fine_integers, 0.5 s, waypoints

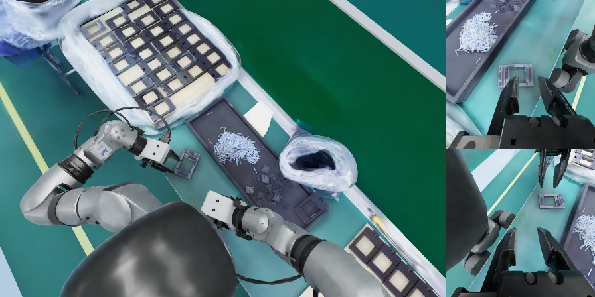R 105 69 86, -38 62 -69, 85 52 1, 34. L 91 221 52, 36 -61 -71, -87 -50 -1, 31. Camera 107 16 663, 19 25 -95, 80 -61 0
10469,6907,8568,-11646,-20802,-5094,3409,9093,22087,5206,22487,-13084,9437,3146

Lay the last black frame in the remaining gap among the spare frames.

10524,6959,8612,-11657,-20796,-5104,3534,8761,22277,5200,22620,-12868,9383,3102
